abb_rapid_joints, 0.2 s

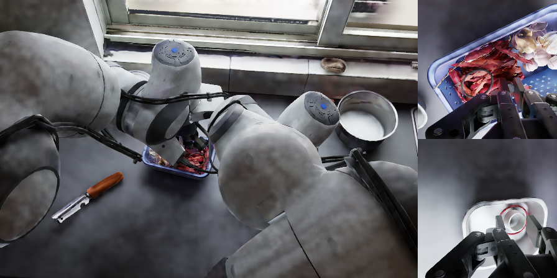R joints -97 -29 124 -141 76 143 -32, 420 -90 28, 2 27 -96, 9 96 27, 32. L joints -24 20 -2 -130 2 151 7, 484 65 51, 0 0 -100, 59 81 0, 12. Camera 3 -32 966, 48 4 -87, 8 -100 0
T_ROB_R: MoveAbsJ [-96.7,-28.6,124.4,-141.2,76.0,143.1,-31.7], vmax, fine, tool0;
T_ROB_R: g_MoveTo 32.3;
T_ROB_L: MoveAbsJ [-24.4,20.4,-1.8,-129.9,1.8,150.6,7.2], vmax, fine, tool0;
T_ROB_L: g_MoveTo 12.0;

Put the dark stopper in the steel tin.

T_ROB_R: MoveAbsJ [-89.4,-22.5,115.5,-143.7,66.7,143.8,-25.5], vmax, fine, tool0;
T_ROB_L: MoveAbsJ [-24.4,19.2,-1.7,-130.5,1.8,150.1,7.2], vmax, fine, tool0;
T_ROB_L: g_MoveTo 0.0;
